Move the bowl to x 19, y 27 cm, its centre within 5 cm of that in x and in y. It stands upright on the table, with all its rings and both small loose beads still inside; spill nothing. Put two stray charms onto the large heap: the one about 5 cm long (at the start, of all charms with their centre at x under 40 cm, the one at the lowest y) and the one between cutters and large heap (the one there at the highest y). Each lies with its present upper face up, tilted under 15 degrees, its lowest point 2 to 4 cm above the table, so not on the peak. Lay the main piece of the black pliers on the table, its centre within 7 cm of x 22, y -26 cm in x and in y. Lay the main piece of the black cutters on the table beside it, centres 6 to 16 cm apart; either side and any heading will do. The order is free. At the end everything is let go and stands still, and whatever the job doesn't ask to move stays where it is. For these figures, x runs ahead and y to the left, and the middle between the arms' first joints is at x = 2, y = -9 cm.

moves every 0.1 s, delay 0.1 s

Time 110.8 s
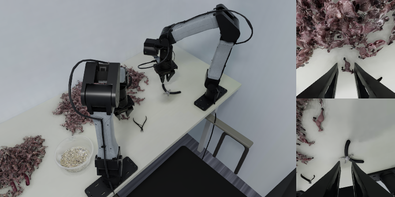C546 R525679457503600502592497539027 L473697410498600501588501548038

R498500502501496501500 L497503501499501500495
R496500503501492502500 L497502501499501500495
R494499504502485503500 L497502501499501500492
R491499506503480504500 L497503500499502500492
R489498508503476505500 L497502500499501500492
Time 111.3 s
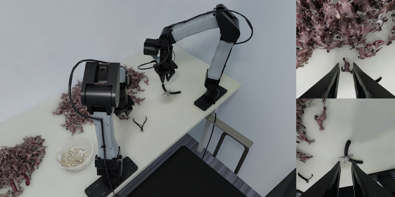C546 R525679458502600502589497546027 L474697411499600501588501548031

R486498509503473506500 L497502500499501500492
R483497510504472507500 L497503500499502500492
R481497510504471508500 L497503500499501500492
R479497510504470509500 L497502500499501500492
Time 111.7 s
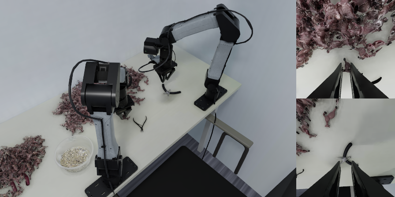C546 R524679459501600503576497565027 L474697411499600501588501548020

R478497511504470510500 L497502500499501500492
R478497511504470510500 L497502500499502500495
R477497510504470510500 L497503499499502500495
R476496509504470511505 L497490500499500500506
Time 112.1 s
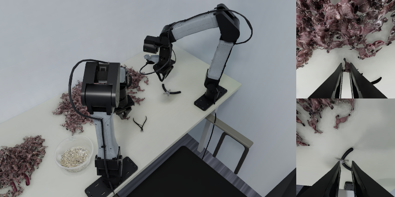C546 R522679462496600504556499583027 L474697411499600501588501548019

R476496509503470511505 L496478500499498500500
R476496508503472511500 L494463503499495500500
R477496507502474510500 L492451506499492500500
R477496505501477510500 L491446505500490500500
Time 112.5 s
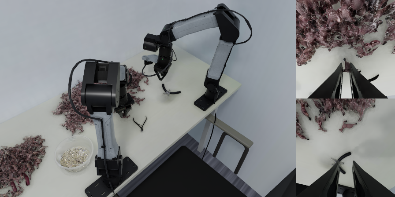C546 R520678465492600505532498595032 L474693412498600501587501549019

R476496505501475510500 L484455505499483500500
R476497505501473511500 L477465506498477500500
R475497505501471511500 L473476511497473500500
R475498505501470510500 L472486514497472500500
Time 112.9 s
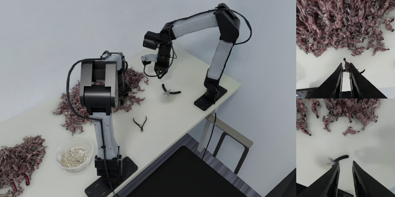C546 R517677467488599505511497599032 L470682418498600504579499562019

R474497504501470510500 L473495515495471499500
R473499504500469510500 L473498514495471499500
R474501504500469510500 L473496517497470499500
R475503504500469509500 L473495517497470499500
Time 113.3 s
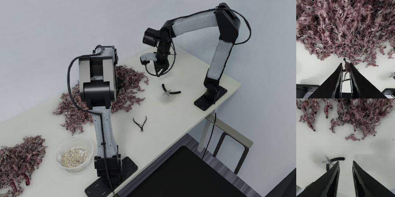C546 R514675469482598502484495599032 L461681425498600502559500581019

R475503504500469509500 L473495517497470499500
R474502504500469510500 L473496517497470499500
R474503504500469510505 L473496516497470499500
R475504503500468510505 L473496515496470499500
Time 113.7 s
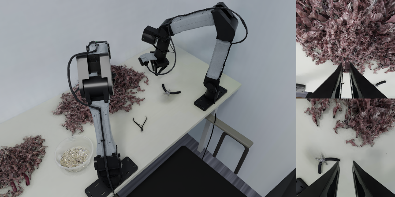C546 R511675470479598498459493591033 L454681433498600502534499594019

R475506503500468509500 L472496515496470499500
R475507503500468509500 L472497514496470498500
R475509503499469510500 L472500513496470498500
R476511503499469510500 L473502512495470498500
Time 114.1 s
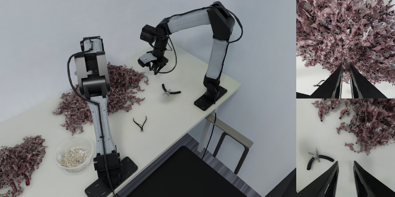C546 R508676472477597493435491576036 L445681442497600503506497600019

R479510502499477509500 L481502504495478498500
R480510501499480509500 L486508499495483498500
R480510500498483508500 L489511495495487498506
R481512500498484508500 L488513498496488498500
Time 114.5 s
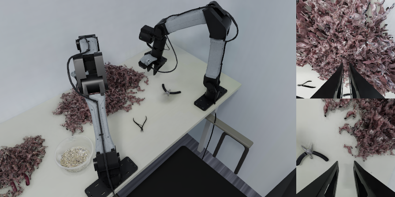C546 R506677473476596488421488560036 L440683446498600502485498599014

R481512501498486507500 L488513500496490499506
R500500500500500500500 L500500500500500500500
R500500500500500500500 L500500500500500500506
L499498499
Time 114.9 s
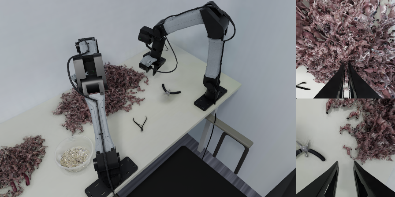C546 R505679473477596487416487553036 L439687446498600499479501598009

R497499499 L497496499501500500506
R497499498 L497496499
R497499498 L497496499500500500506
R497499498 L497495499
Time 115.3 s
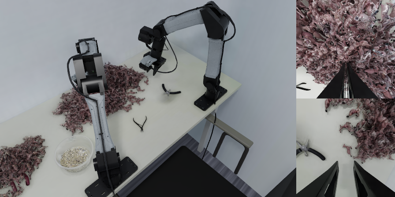C546 R505679474477597488416487553036 L439687446498600499479501598005

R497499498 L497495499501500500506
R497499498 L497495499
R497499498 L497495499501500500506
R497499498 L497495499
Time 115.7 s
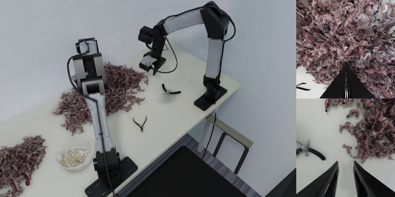C546 R505679474477597488416487553036 L439687446498600499479501598001

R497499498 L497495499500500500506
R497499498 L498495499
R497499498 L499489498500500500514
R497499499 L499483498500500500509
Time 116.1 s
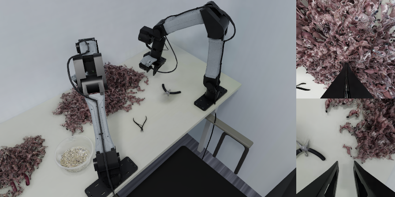C546 R505679473477597488416487553036 L439687446498600499479501598002

R498499499 L502477496500501500516
R498499500 L506472493500501500510
L509473489499502499519
L512472488498503499513
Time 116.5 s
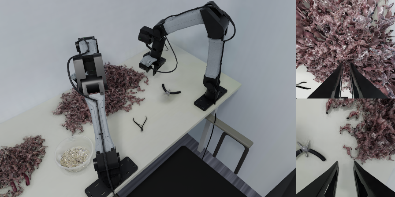C546 R505679473477596487416487553036 L439686447498600499479501598023

L512471489499503500512
L511472490500503500506
L507474492
L504476493
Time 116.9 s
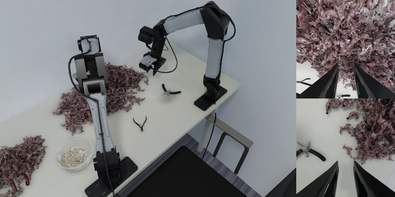C546 R505679473477596487416487553036 L442684445499600497481502598037

L502480492
L502482492
L502482492
L502482492
L502482492
L502482492
L502482492
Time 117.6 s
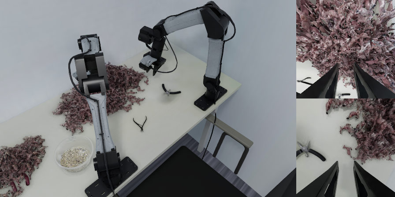C546 R505679473477596487416487553036 L442683445499600498481502598037

L502484494
L501488496
L500495499
hold
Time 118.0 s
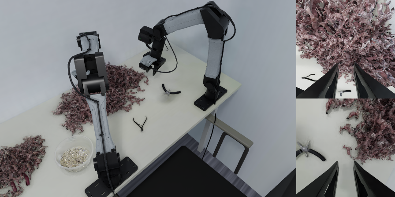C546 R504679473476596487416487553036 L443679443499600498481502598037

L500499502
L500499502
L500499502
L500499502
L500499502
L500499502
L500499502
L500499502
L500499502
L500499502
L500499502
hold
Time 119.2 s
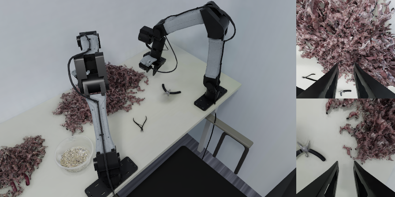C546 R504679473476596487416487553036 L443678443499600498481502598037

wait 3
L500504501500498500500
L501507501500495500500
L501513501500489500500
L502518502500485500500
L502523502500485500500
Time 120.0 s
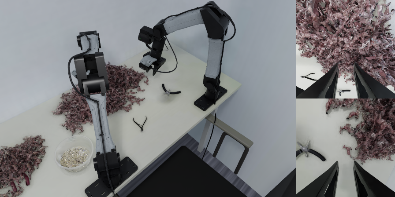C546 R504679473476596487416487553036 L443679443499600497478502598037

L500523505501487500500
L499522506502489500500
L499520506503491500500
L499518505502493500500
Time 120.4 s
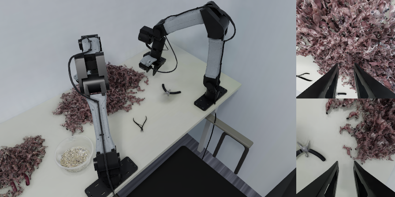C546 R504679473476596487416487553036 L444683442499600496469504595037

L499516505502495500500
L499515506503496500500
L499517505502496500500
L499517504501497500500
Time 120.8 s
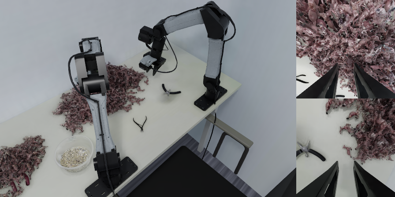C546 R504679473476596487416487553036 L444686443499600496467503594037

L499513505502497500500
L500513504501497500500
L500513503501497500500
L500512503501497500500
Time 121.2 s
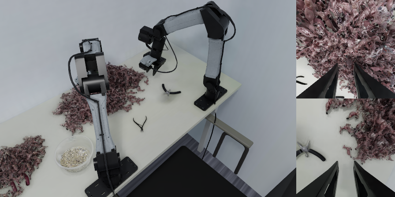C546 R504679473476596487416487553036 L443686443499600497466502594037

L500512502
L500511502
L500511502
L500510502
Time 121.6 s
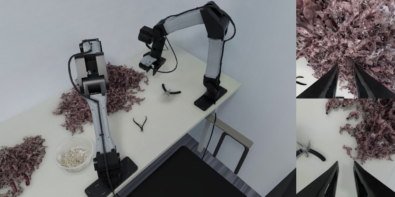C546 R504679473476596487416487553036 L443687443499600497466502594037

L500510502
L500508502
L500507503
L500506502
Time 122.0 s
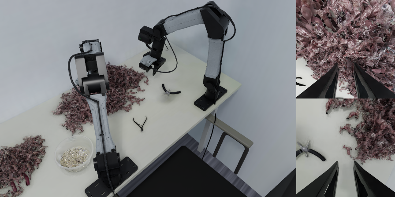C546 R504679473476596487416487553036 L443688443499600497465502594037

L500505502
L500505501
L500505501
L500505501
L500505501
L500505500
L500505501
L500505500
L500505500
L500505500
L500505500
L500505501
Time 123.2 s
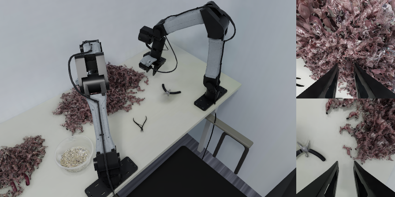C546 R504679473476596487416487553036 L443688443499600498465501594037

L500504501
L500503501
L500503500
L500503500
L502505501
L504506501
L504506501
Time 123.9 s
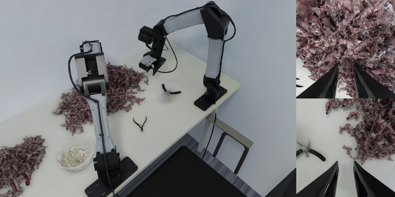C546 R504679473476596487416487553036 L443689444499600499464501593037

L503505501
L501505500
L501505500
L501505500
L501505500
L501505500
L501505499
L501505499
L501505500
L501504499
L501504499
L501504500
L501504499
L501504499
L501504500
L501504499
L501504499
L501504499
L501504499
L501504500
L501504499
L501504499
L501504499
L500504500
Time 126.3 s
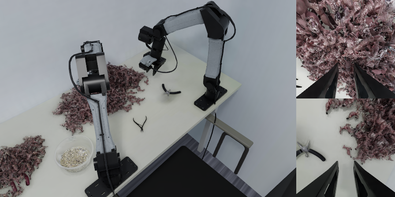C546 R504679473476596487416487553036 L444689444498600499464500593037

L500504500
L500504500
L501504500499500500495
L500504500499500500495
L500504499499500500492
L501504499498500499492
L501504499498500499492
